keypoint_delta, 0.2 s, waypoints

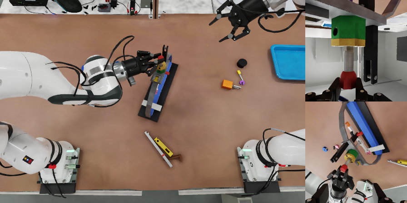R 246 561 503, -66 75 -10, 55 38 -74, 70. L 34 701 482, 90 11 43, -43 1 90, 26. Camera 1046, 0 93 36, 100 0 0

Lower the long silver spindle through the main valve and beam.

R500500502502502495497498502 L504528503511504474489504522
